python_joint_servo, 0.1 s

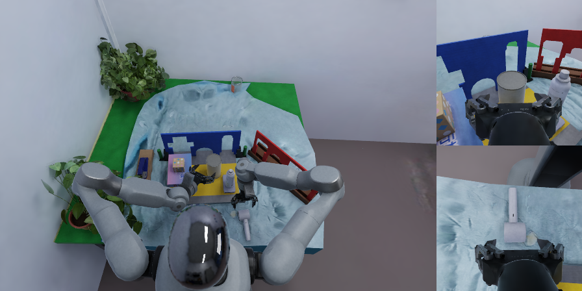R joints 27 52 -91 102 -8 38 -64, 342 -172 83, -25 -3 -97, -15 99 1, 90. L joints -24 -47 100 -120 -96 -15 -47, 518 24 182, 77 -39 -50, -45 -89 0, 97. Camera -132 -40 1397, 55 1 -84, 2 -100 1
right.servo_j([0.469, 0.914, -1.595, 1.780, -0.147, 0.667, -1.119])
right.gripper.move(0.090)
left.servo_j([-0.417, -0.826, 1.746, -2.092, -1.680, -0.255, -0.828])
left.gripper.move(0.097)

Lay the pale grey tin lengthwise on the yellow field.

right.servo_j([0.465, 0.914, -1.596, 1.779, -0.151, 0.668, -1.117])
left.gripper.move(0.098)
